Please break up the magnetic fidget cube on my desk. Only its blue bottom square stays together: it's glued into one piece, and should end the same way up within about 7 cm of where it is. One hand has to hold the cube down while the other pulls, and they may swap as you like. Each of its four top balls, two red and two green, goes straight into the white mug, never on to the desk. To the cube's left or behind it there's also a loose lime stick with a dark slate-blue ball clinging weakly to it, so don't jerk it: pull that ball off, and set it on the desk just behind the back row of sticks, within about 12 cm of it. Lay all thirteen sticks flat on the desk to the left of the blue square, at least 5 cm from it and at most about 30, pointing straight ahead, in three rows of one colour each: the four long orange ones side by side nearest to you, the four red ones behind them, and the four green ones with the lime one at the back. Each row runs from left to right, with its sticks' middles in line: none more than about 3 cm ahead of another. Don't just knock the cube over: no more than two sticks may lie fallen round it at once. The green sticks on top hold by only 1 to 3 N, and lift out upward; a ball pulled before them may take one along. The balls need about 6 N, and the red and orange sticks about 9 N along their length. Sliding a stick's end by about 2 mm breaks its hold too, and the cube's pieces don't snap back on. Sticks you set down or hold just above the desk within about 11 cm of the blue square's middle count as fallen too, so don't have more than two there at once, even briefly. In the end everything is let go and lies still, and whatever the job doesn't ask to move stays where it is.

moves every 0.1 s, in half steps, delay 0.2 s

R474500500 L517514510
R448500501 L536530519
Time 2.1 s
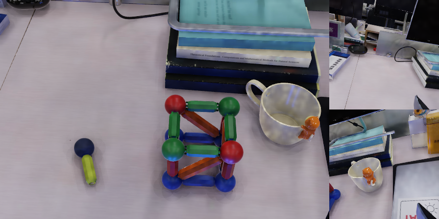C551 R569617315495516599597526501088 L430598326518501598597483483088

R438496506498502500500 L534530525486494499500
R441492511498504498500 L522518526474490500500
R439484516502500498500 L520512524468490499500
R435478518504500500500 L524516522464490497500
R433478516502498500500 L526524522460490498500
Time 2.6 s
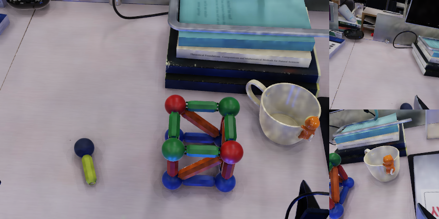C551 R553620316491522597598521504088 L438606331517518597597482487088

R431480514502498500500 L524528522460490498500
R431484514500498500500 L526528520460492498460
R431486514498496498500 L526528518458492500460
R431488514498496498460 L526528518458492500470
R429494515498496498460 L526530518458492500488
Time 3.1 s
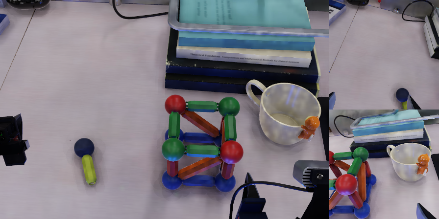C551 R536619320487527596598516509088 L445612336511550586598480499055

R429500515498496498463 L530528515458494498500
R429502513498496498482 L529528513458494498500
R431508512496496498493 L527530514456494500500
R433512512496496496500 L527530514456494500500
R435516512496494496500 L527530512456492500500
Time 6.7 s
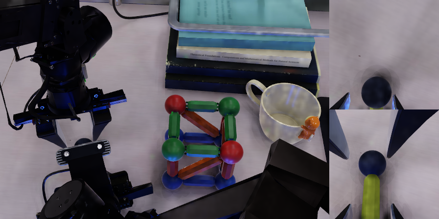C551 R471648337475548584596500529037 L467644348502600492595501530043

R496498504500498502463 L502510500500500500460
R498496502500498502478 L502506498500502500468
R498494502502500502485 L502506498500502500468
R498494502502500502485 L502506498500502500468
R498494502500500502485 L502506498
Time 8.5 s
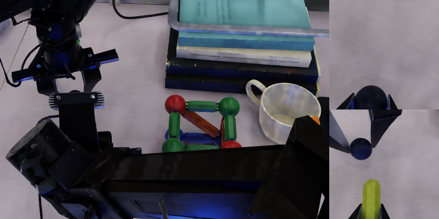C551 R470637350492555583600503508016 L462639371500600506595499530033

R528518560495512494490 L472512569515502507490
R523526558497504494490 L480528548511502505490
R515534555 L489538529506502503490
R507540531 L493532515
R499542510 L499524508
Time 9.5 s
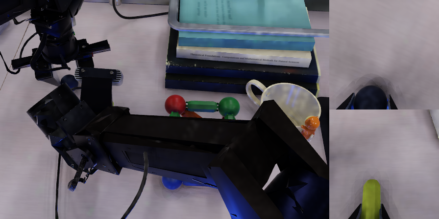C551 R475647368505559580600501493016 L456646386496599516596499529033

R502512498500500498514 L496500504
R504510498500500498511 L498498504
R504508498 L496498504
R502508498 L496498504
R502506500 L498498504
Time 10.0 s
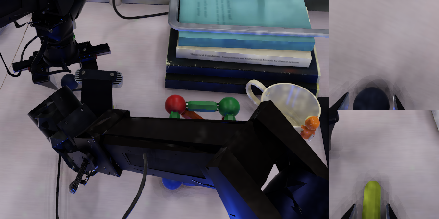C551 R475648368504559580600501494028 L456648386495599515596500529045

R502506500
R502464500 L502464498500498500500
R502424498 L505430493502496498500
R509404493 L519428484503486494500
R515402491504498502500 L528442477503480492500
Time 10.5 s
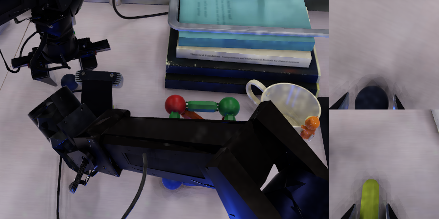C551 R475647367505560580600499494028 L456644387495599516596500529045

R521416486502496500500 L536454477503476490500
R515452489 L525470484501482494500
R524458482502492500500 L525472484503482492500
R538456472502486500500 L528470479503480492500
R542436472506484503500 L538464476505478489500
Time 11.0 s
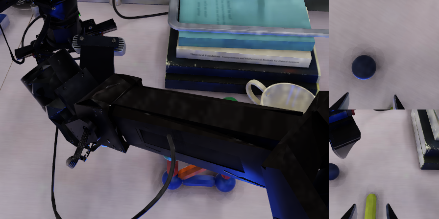C551 R478629365503558581600500496028 L461634383497598518591495541045

R523446488507488505500 L527476483503484492500
R525456484506488503500 L524478482503482494491
R537462470504486502500 L530476477503480492491
R545446468506484503500 L534468477505476491494
R526454481507488505500 L527476483503484494500
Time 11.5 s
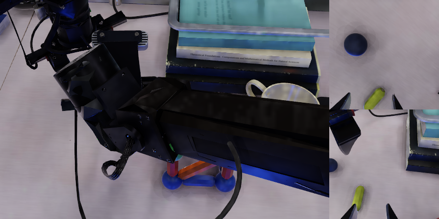C551 R488619357494557582600500508028 L468628379499598521583489555037

R526460480506488503521 L530474479503478492500
R537464470504484502521 L542466472505472489500
R528466479504488502511 L530468479505478491500
R528464479506488503500 L540472472503476490500
R537470468504486502500 L545472468505470489500
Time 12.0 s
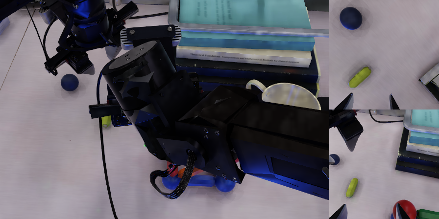C551 R496610352485554583599502517048 L477623374502597524574482565036

R551468463504484504500 L553466463507464487500
R553472461506484503500 L564468458507464485500
R552490459506482503500 L561478460507462485500
R550498459506482503500 L559482462507462487500
R548506459506482503500 L559484462507462487500
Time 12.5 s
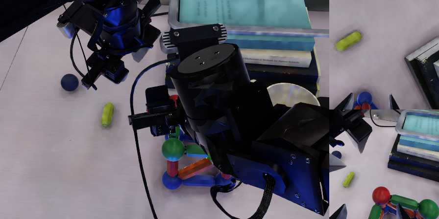C551 R509605342474551582596503529049 L491618366504596529553473581036

R548514459506482503500 L561488462507462485500
R547520462506482501500 L559498460505460487500
R547520462506482501500 L561502462505460487500
R545522462508480503500 L561504462505462487500
R545526462508480503500 L559504462507462487500
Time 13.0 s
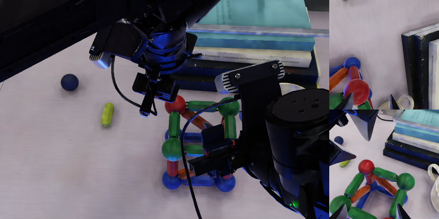C551 R523610332464548580592503540049 L506615357504593536526464590036

R537536466506480503500 L540512476505470489500
R530544473506480503500 L525518490503478494500
R516556482506480503500 L510512501502486496500
R505560491508480503500 L500506504502492498500
R492560503510478503500
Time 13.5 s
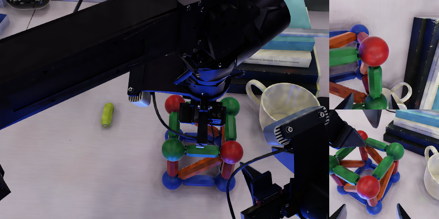C551 R533621324453545576586503551049 L516618351503592540506460592036

R487550509510480503500
R487524507511486505500 L500494500
R487516507511488505500 L500494500
R489522507508490503500 L498494500
R490524505506490501500 L500494500
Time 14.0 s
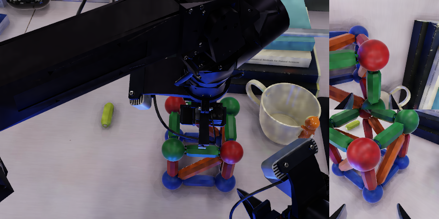C551 R532634325444542572579502561049 L516619352502592540505460591036

R491516507506492503500
R492510505506492503500
R492508503504494504500
R492508501504494502500
R494510501502494502500
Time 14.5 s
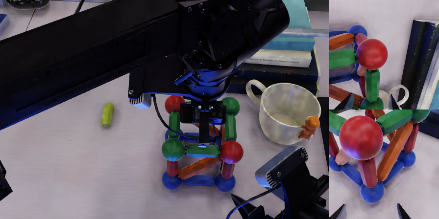C551 R531640327441540570577501564049 L516618352503591540504459591036

R494512501502494502500
R494512499502494502500
R496504500
R496498498
R496498498
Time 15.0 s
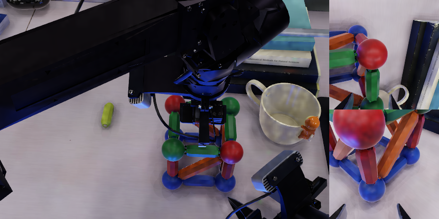C551 R531643327439539569575501566049 L516618352503591540504459591036

R496498498
R496498496
R496498496
hold
hold
hold
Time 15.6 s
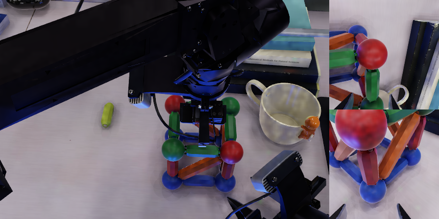C551 R530643327438539569575501566049 L516618352503591540504459591036

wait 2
R489508511
R478514524
R477514530
R480510528502502500500
R486508521 L503520508
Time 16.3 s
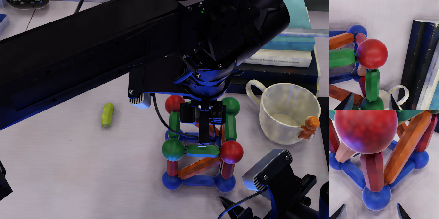C551 R527645330437539567573501568049 L516618352503591540504459591036

R492508519 L507540515500502502500
R497504512500502500460 L508544517
R501502506500502500460 L503536516
R500500502500502500466 L501516512500500500464
R500500502500502500468 L501506508500500498464
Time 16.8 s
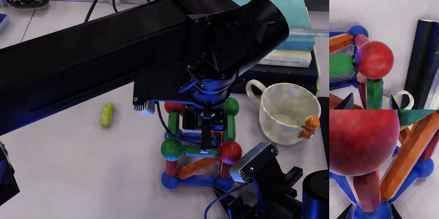C551 R524647333437538568573500568033 L517624354502592540505460591036

R502500502500502500468 L500502504500502500479
R502500502500502500468 L500502502500502500484
L500502502500502500484
L500502502500500498484
L500478502500504500490
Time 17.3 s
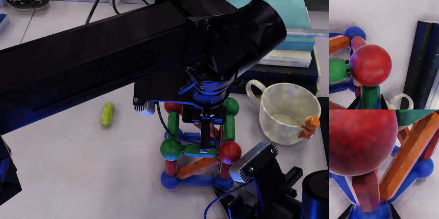C551 R524647333437538568573500568033 L517625355502591540505460591017

L500454500498508500490
L482448504496522504490
L464460505493534509490
L450478507489542513490
L443482511491544511490
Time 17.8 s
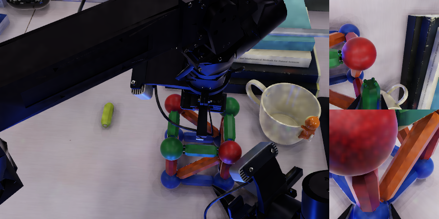C551 R524647333437538568574500568033 L515618355505592538517462591017

L445490509491546511490
L447494511493546509490
L449498511493546509490
L451502513493546509490
L451508513493546509490
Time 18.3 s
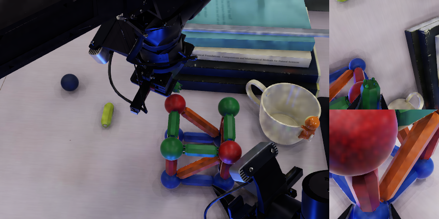C551 R524647333437538568574500568033 L501617359507595529545471584017

L451512511493546507490
L453516510493546507490
L455518510495546507490
L457524510493546509490
L459526510493546509490
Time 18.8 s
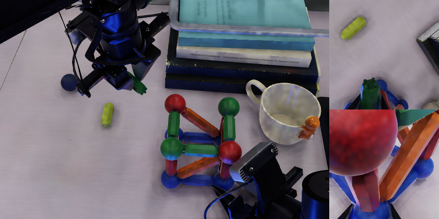C551 R524647333437538568574500568033 L487622362509598518575482563017

L459534508493546509490
L458540506491546509490
L461542508491546509490
L463542507491546509490
L463542507491546509490
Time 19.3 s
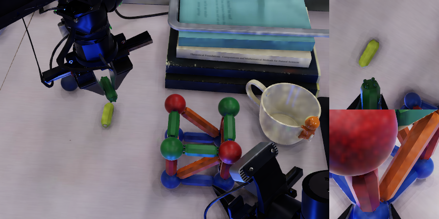C551 R524647333437538568574500568033 L477629365507599509593490535017

L465544507491546509490
L466546505491546509490
L468550503491544511490
L480550502493530507490
L490550503496516504490
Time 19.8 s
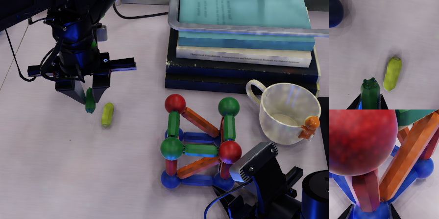C551 R524647333437538568574500568033 L468640367501600501600499501017

L496538502500506500490
L498526502
L502516502
L502510502
L500506500500500500514
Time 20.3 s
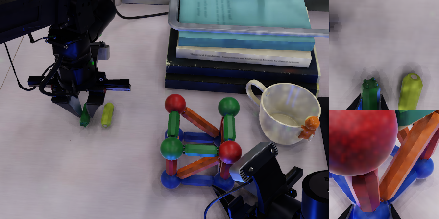C551 R524647333437538568574500568033 L466648367500600499600500495017

L500504498498500500513
L500502498498500500510
hold
hold
hold
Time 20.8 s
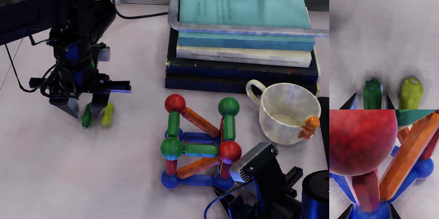C551 R524647333437538568574500568033 L466649367500600500600500495028

hold
L504470498500502500500
L506440495500504500500
L504448496
L515456485504518496500
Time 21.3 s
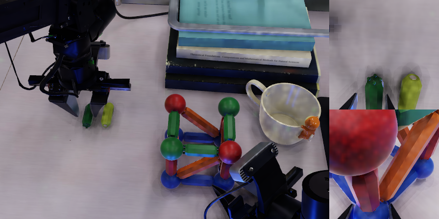C551 R524647333437538568574500568033 L466644367499600499600500494028

L526460478505532493500
L538458472507542491500
L543462470507542491500
L543470470507542491500
L545472470509542491500
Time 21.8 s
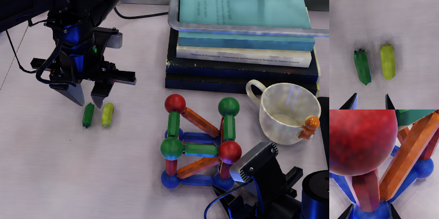C551 R524647333437538568574500568033 L472635362503600502596497471028

L546472472509542489507
L548472472509542489507
L547474470509542489500
L547474470509542491500
L549474469509542489500
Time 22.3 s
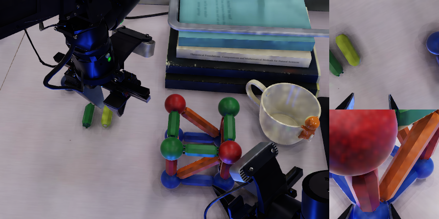C551 R524647333437538568574500568033 L481630355511599505581494442035

L547474470509542489500
L547474470509542489500
L547472468509542489500
L549472467507544489500
L549472467507544489500
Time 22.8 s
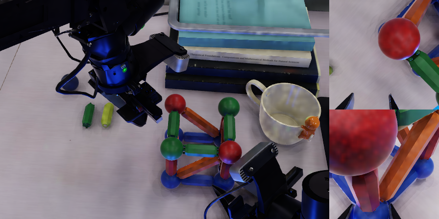C551 R524647333437538568574500568033 L490625348518598505560493420035

L547472468507542489500
L547472466507542489500
L547470466509542489500
L545472466507540489500
L532478475503528492500
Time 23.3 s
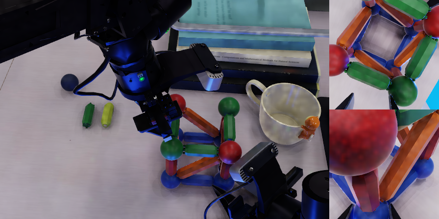C551 R524647333437538568574500568033 L500621341525597503530495405035

L526484480503522492500
L524488482503522494500
L528488481503522494500
L525488484501518494500
L517494486500512496500
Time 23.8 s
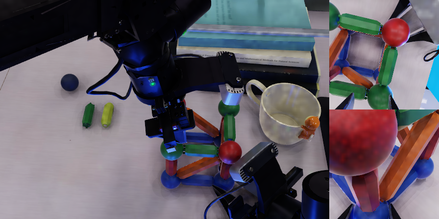C551 R524647333437538568574500568033 L507617336530595501509498400035

L515500489500512496500
L517504490502512496500
L519506490501512494500
L521506492501510494500
L516504495500508496500
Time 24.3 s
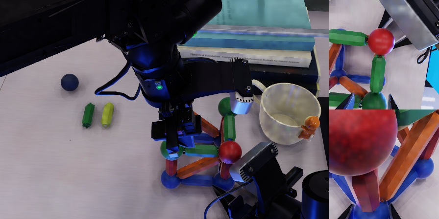C551 R524647333437538568574500568033 L510617334531595499499500400035

L512500495
L508496497
L508496495
L506498495
L506498495
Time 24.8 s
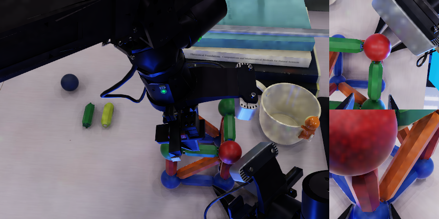C551 R524647333437538568574500568033 L511618334532595499495500400035

L506498497
L504498498
hold
hold
hold
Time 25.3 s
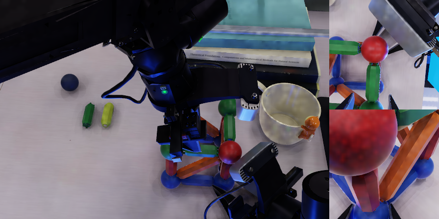C551 R524647333437538568574500568033 L512617333533594498494500400035

hold
L506522501500502498500
L512546501500504498500
L512546501
L514536503
L510518501502502498465
L504508502500502498465
L500502500500500500479
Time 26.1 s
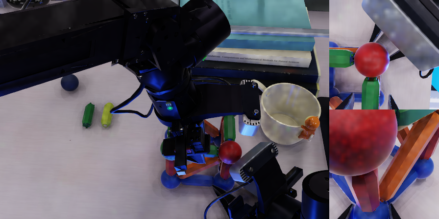C551 R524647333437538568574500568033 L514626333534594497493500400021

L500502500500500500485
L500502500500500500485
L500500500500500500485
L500476500500496500490
L500452500500492500490
L489436507500478500490
L475438512500464500490
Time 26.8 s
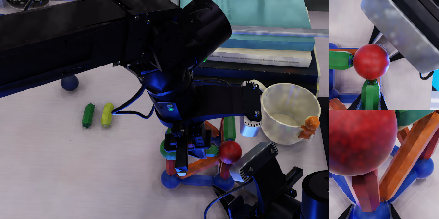C551 R524647333438538568574500568033 L515622333534594498493500400016

L452466525498456502490
L439490538500452502490
L432514544500452504490
L438518544502452502490
L442518544502454500490
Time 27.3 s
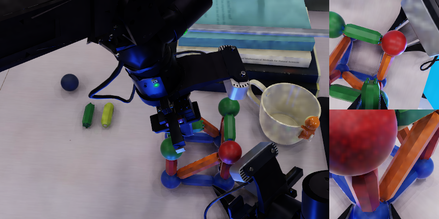C551 R524647333438538568574500568033 L507616337534594506520499402016

L444520543502454500490
L442522544502454500490
L440522544504452502490
L440520546504452502490
L440520546504452500490
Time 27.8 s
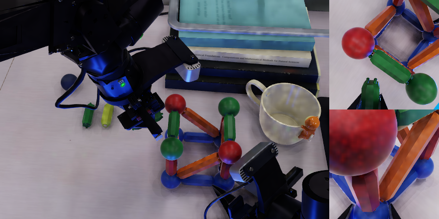C551 R524647333438538568574500568033 L492623346528594517555498417016

L440520544502454500490
L440520542502454500490
L438520542504454502490
L438522542504452502490
L438520544504452502490
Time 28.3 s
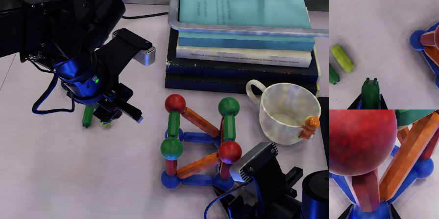C551 R524647333438538568574500568033 L480629354521594525578498438016

L438522544502452502490
L437528540502454502490
L437534538500454502490
L441538538502452502490
L445544535502452502490
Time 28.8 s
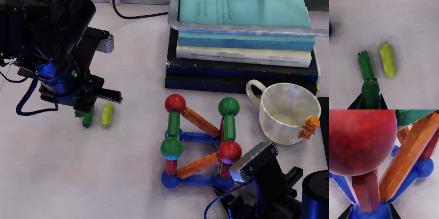C551 R524647333438538568574500568033 L465636363511594531596498472016

L462546524502468504490
L477546514502484504490
L487536509502492504490
L491524507
L493514507
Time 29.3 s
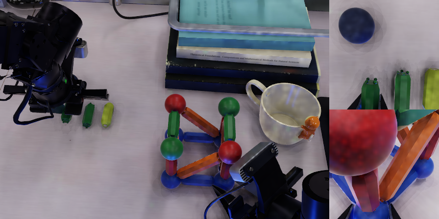C551 R524647333438538568574500568033 L458646367504594533600499492016

L490510505
L490506503500496504514
L490502503500496504514
L490500503500496504511
L490500503
